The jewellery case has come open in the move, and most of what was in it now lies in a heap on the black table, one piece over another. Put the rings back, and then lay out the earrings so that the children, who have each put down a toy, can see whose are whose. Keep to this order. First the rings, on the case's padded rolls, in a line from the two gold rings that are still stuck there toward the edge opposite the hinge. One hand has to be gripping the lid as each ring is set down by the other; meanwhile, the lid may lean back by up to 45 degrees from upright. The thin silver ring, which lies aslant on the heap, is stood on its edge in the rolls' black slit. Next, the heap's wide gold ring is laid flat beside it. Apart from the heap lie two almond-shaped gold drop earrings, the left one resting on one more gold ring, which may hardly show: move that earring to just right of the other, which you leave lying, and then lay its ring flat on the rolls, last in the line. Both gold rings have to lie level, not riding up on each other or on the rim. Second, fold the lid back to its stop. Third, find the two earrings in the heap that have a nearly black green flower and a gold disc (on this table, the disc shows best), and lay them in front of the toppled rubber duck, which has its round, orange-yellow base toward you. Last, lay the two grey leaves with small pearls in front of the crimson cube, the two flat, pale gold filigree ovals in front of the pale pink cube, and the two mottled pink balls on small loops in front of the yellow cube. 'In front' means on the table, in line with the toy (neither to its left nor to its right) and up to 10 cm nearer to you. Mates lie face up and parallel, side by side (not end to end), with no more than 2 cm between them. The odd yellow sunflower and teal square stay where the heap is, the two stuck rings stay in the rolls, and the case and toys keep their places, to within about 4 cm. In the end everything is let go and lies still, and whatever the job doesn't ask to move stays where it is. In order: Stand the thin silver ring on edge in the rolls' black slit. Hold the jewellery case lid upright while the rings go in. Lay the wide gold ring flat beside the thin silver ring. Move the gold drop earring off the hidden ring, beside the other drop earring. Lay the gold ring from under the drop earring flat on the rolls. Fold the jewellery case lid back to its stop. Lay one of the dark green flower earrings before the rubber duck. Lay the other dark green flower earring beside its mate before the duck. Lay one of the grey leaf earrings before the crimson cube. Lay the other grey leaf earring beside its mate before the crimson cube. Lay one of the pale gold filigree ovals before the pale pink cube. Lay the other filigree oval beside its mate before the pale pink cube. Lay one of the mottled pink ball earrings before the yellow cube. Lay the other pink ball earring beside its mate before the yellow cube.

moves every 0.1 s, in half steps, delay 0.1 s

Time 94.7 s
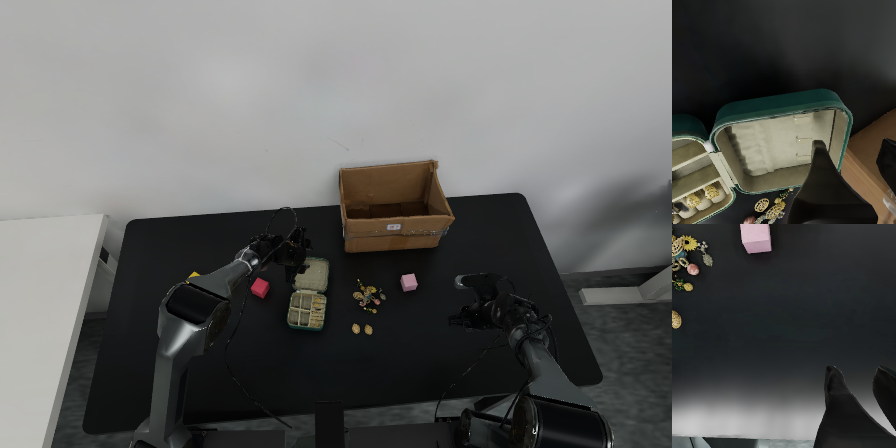C556 R576730337497596529599500510026 L480748387534586538519455587039

L488478491
L490484494
L492490496
L492492496
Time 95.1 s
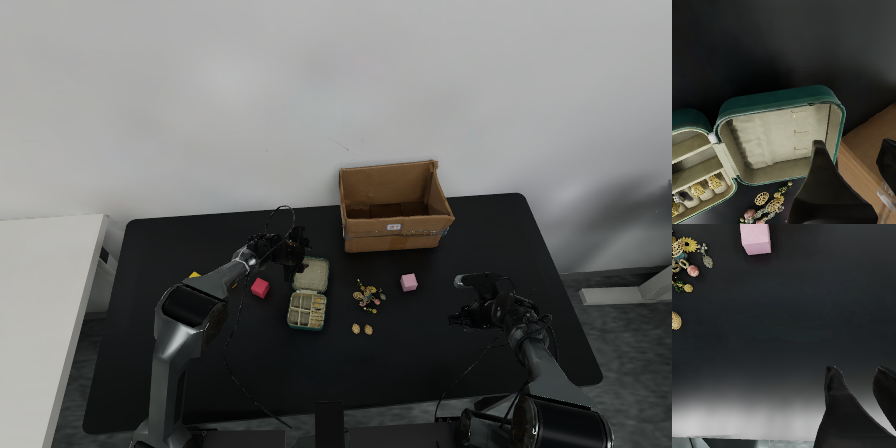C556 R576730337497595530599500510026 L479746386534586538519454587039

L492492496
L494494498
L498496498
hold
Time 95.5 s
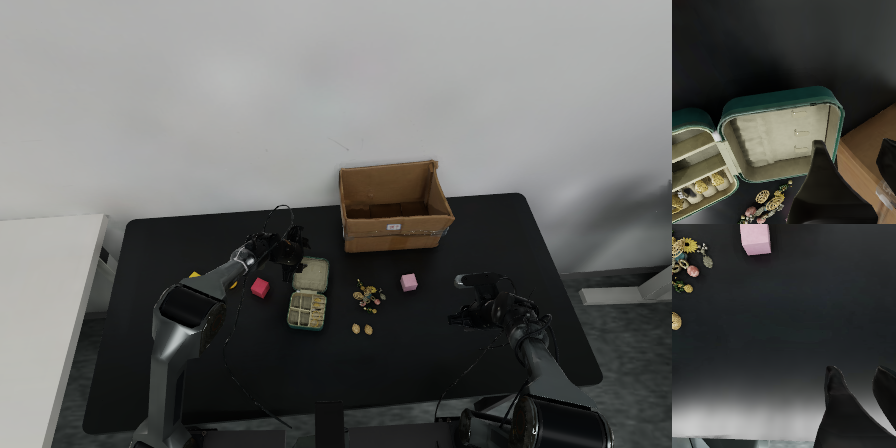C556 R576730337497595530599500510026 L478745386534586537519455587039

hold
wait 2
L516496491502512510495
L535492484503524518495
L549488478507532526495
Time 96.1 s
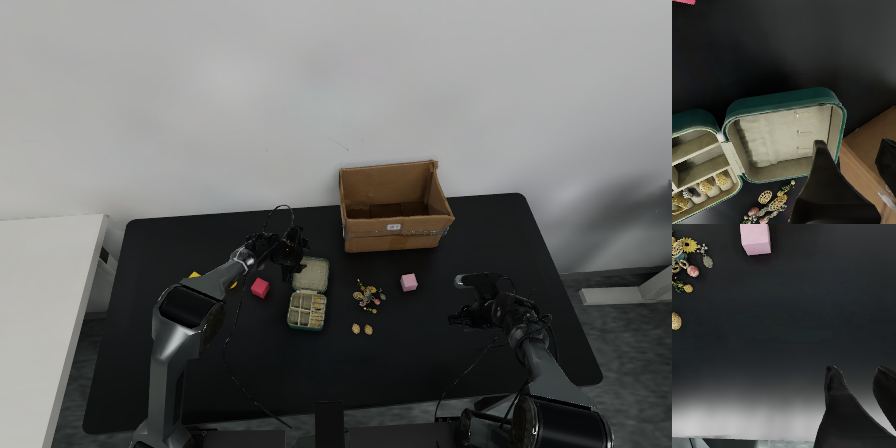C556 R576730337497595530599500510026 L478745385532588536522456587036

L561484477509538528495
L561490475509538528495
L561494477507538530500
L559504475507536530500
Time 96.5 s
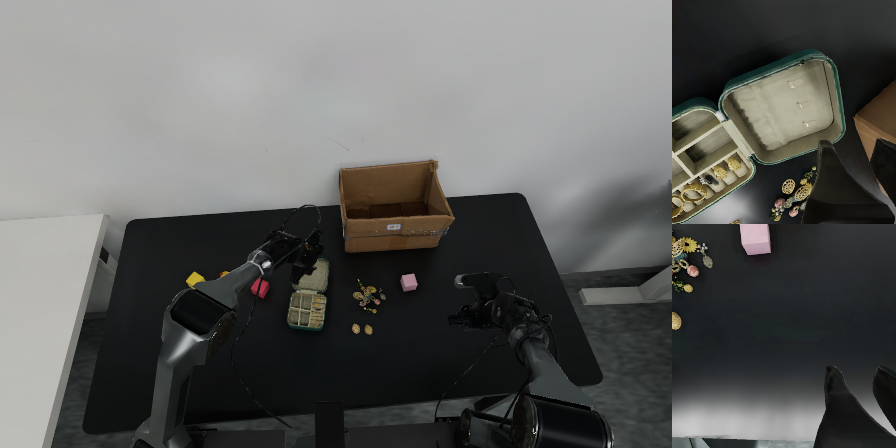C556 R576730337497595530599500510026 L487742381526591534546458578030

L559508473507536532500
L559508473507536530500
L559508475507536530500
L557508475507536532500
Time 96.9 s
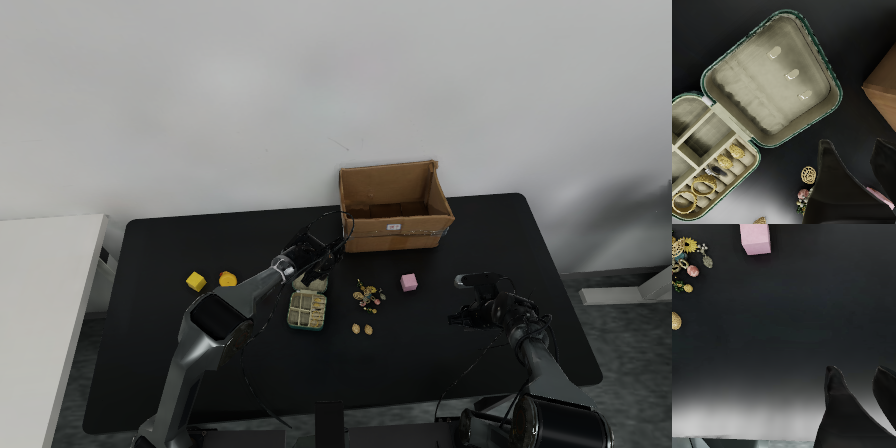C556 R576730337497595530599500510026 L494742377518593533565464567030

L557508473507538532500
L557512473507538532500
L555514474507540532500
L551524476507540532500
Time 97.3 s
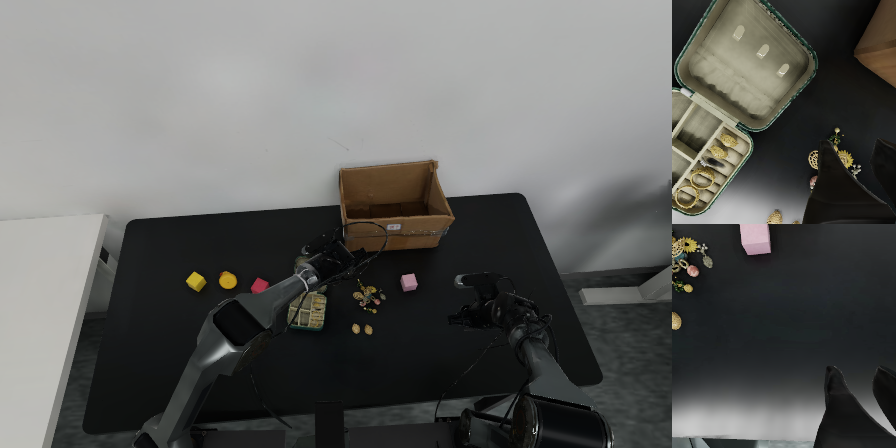C556 R576730337497595530599500510026 L504743373508594534584476549030

L549530476506540534500
L545540478506538534500
L541544480507538532500
L527534485505526522500
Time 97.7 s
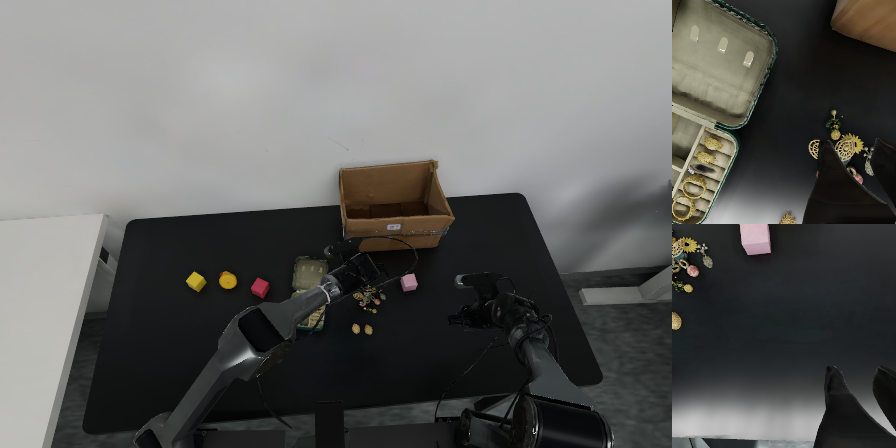C556 R576730337497595530599500510026 L511746370500593536594487532030

L522532493505522518500
L520530499503518516500
L520530499503520514500
L516524497501516512500
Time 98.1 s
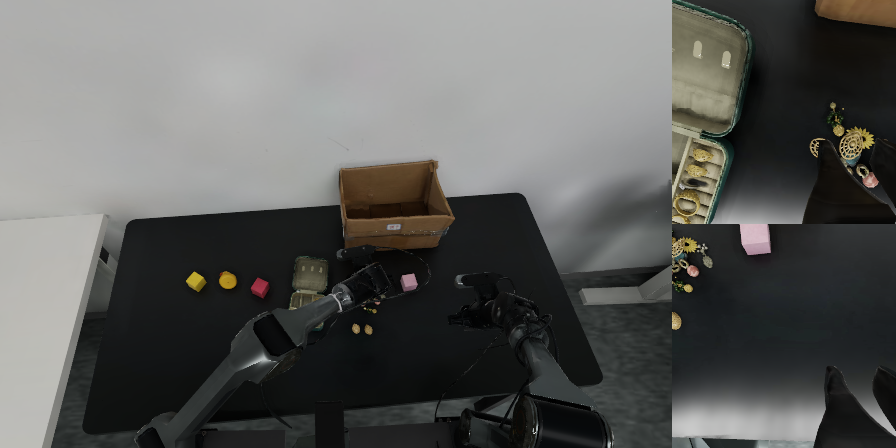C556 R576730337497595530599500510026 L514751369495592539598498519030

L512520501502510506500
L508518506502506504500
L506518508
L505518512
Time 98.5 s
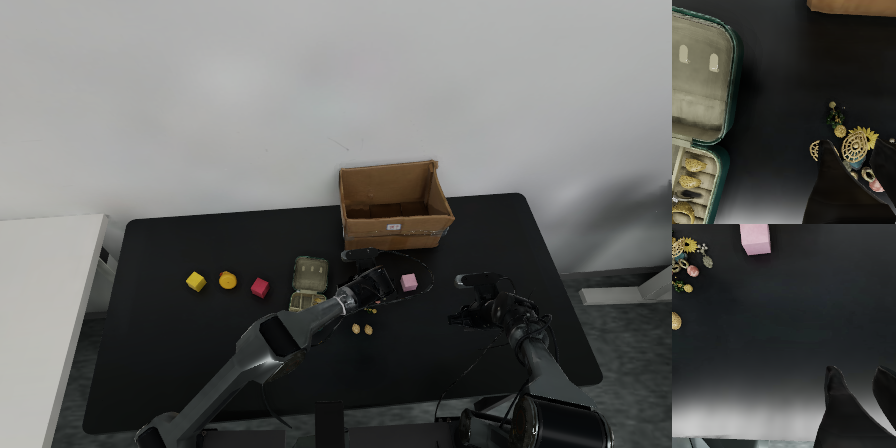C556 R576730337497595530599500510026 L516755369493592539599502514030

L503518514
L503516512
L502512508
L500508504
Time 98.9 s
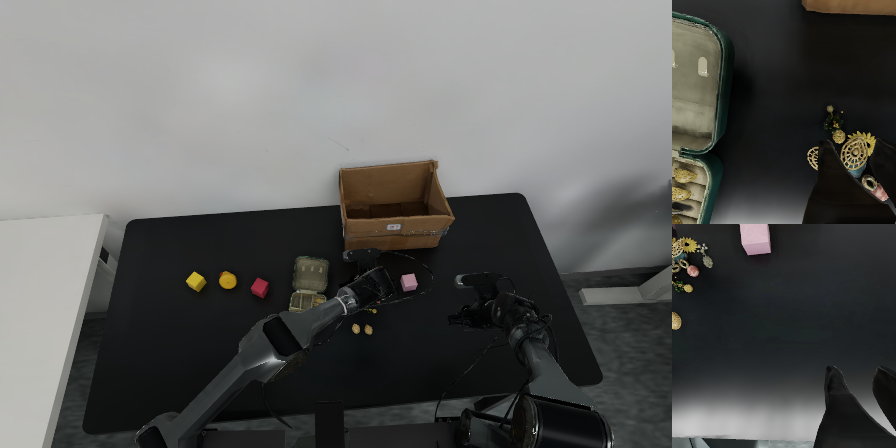C556 R576730337497595530599500510026 L516757370493591540599502513030

L502506502
L502506502
L500506502
L500504502
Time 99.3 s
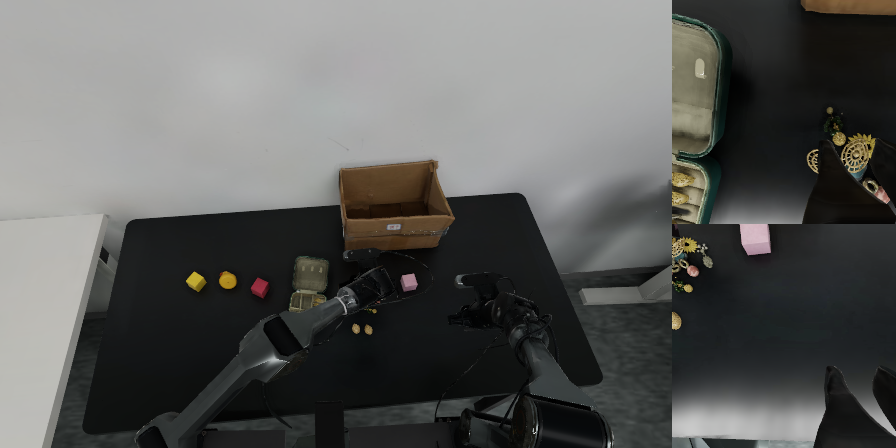C556 R576730337497595530599500510026 L516757371493591540599502512030

hold
hold
hold
hold
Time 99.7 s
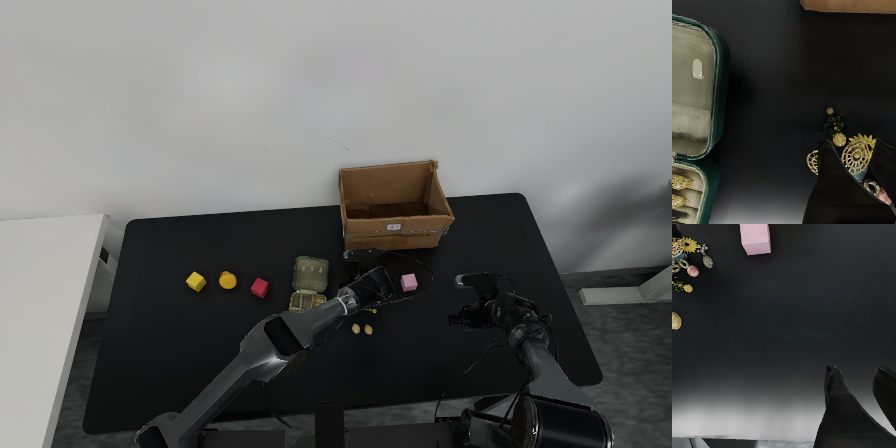C556 R576730337497595530599500510026 L516758371493591540599502512030

L496510510
L495520518498498500500
L495520516
L495520514
L498520508
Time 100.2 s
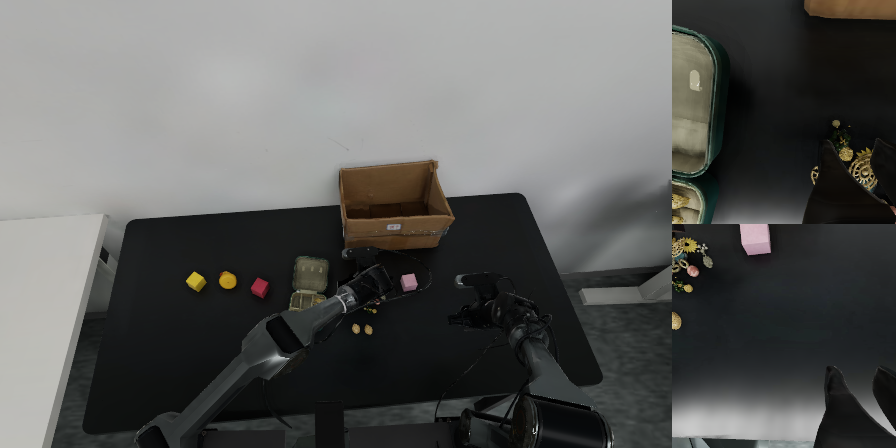C556 R576730337497595530599500510026 L515760374492591540599503513030

L502516506
L502516506
L504516506
L504516504
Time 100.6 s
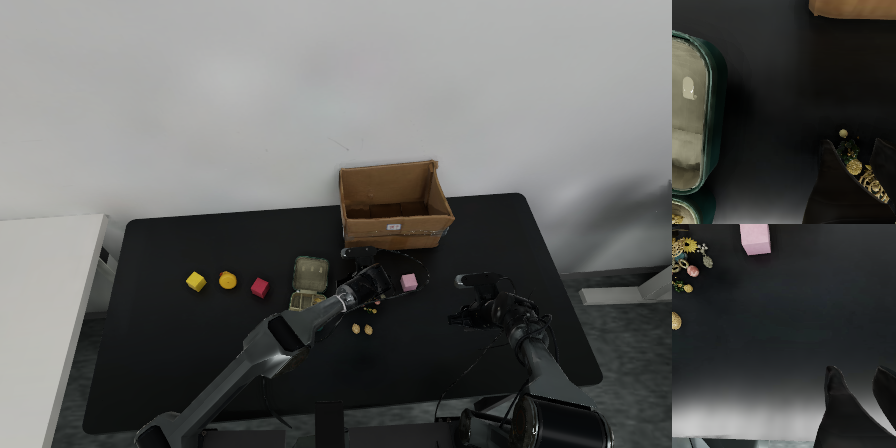C556 R576730337497595530599500510026 L515763375492591540599504513030

L504512502
L504510500
L502508500
L502506498
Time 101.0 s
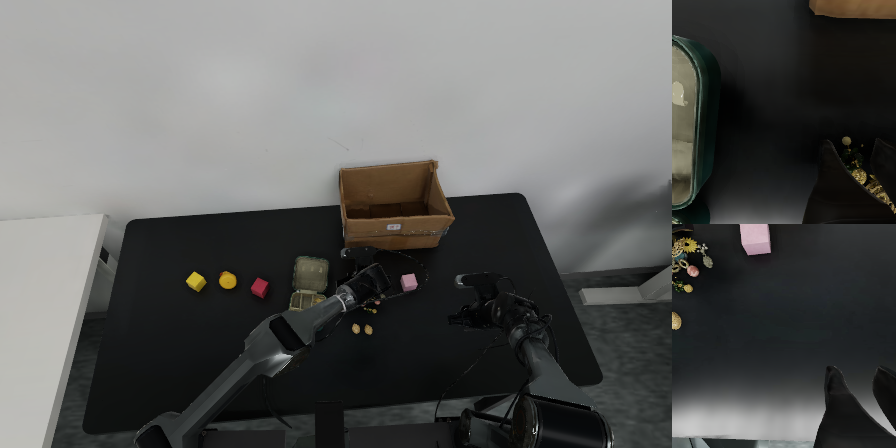C556 R576730337497595530599500510026 L515764376492591540599503512030

L502504498
L504504496
L504504496
L504504496
L504504496
L504504496
L502504496
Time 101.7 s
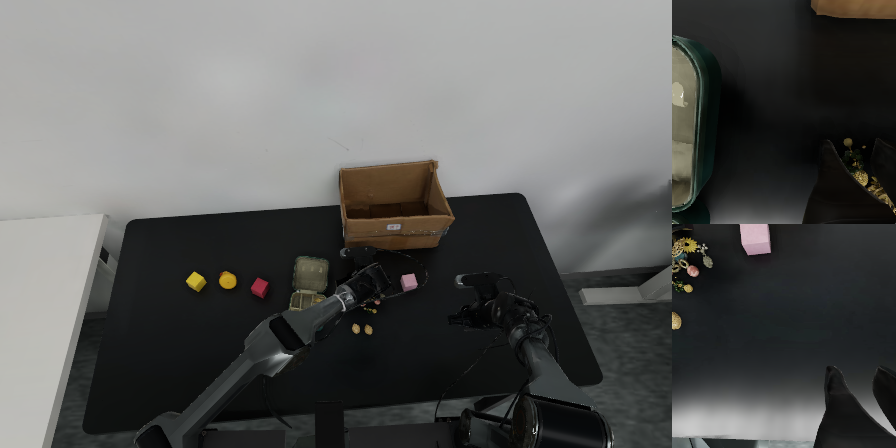C556 R576730337497595530599500510026 L515765376492591540599503513030

L502504496
L500504498
L500504498
hold
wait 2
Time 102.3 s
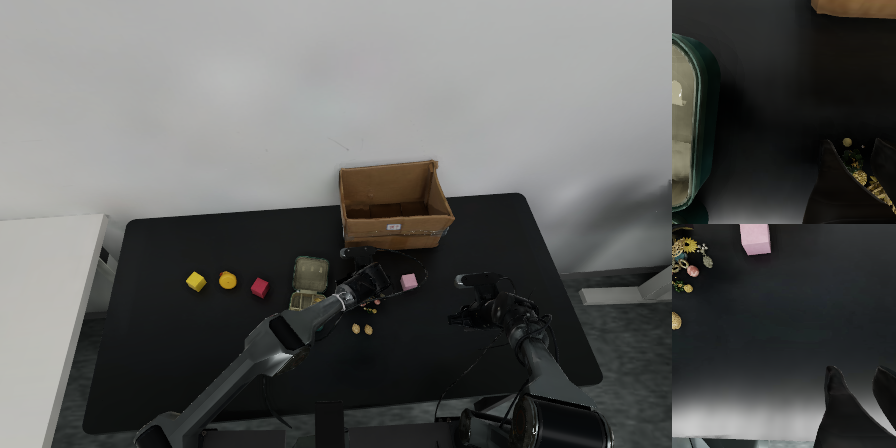C556 R576730337497595530599500510026 L515765376493592539599502513030

hold
L498502500500498502495
L498502500500498502495
L498502498500500502494
L498502498500500502494
L496502498500500502494
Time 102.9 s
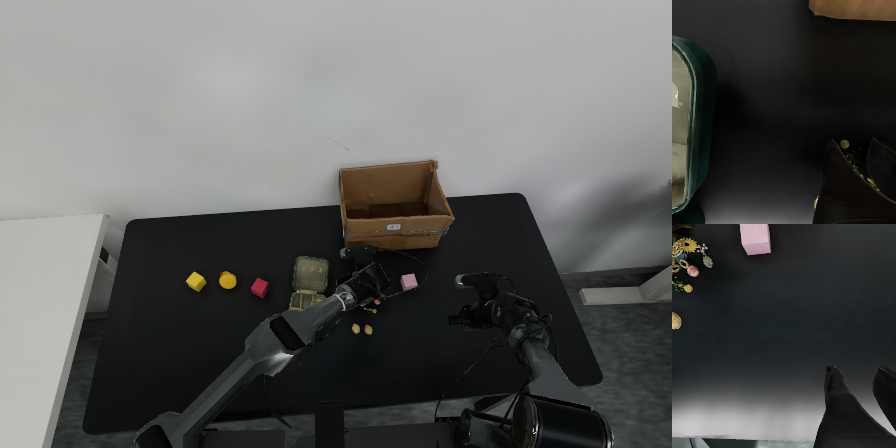C556 R576730337497595530599500510026 L515765377493592540599502513022

L496502498500500502494
L496502498500500502494
L498502498500500502494
L498502498500500502494
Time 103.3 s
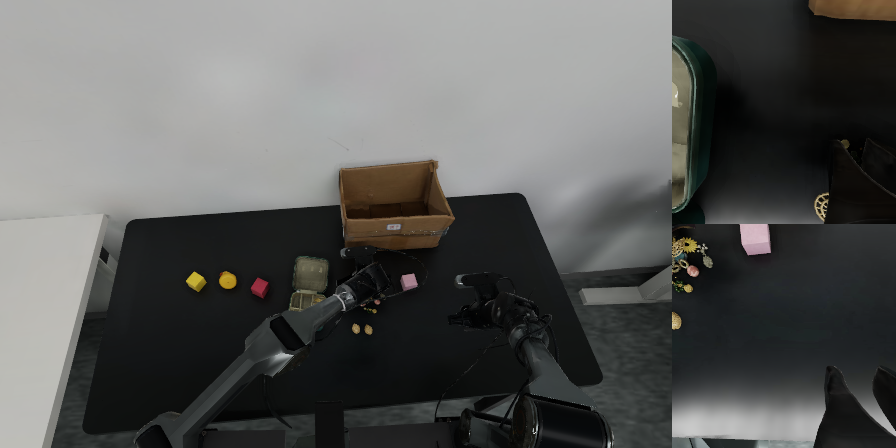C556 R576730337497595530599500510026 L515765377493592540599502513017

L498502498500500502495
L498502498500500502507
hold
hold
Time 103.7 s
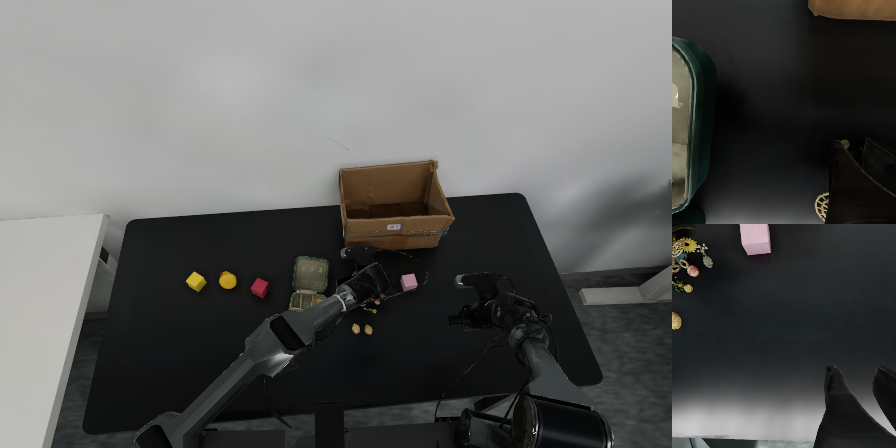C556 R576730337497595530599500510026 L515765377492591540599503513016

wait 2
L498490498
L498478498
L492458498498498500500
L490436500498496498500
L470430501500484494500
